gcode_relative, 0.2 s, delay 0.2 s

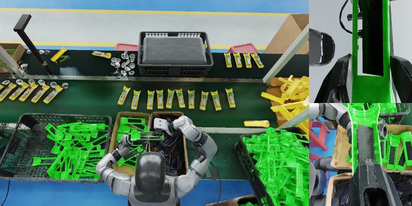R 230 5 349, -5 76 -65, 100 2 -5, 0. L 226 58 328, -12 -61 78, 98 3 18, 41. Camera -97 0 1197, 51 1 -86, 3 -100 1

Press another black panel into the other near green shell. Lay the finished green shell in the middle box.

T1 G91 G1 X-0.2 Y5.9 Z-4.5
T2 G91 G1 X0.0 Y0.0 Z0.0 A0.0 B0.0 C0.0 S0.0
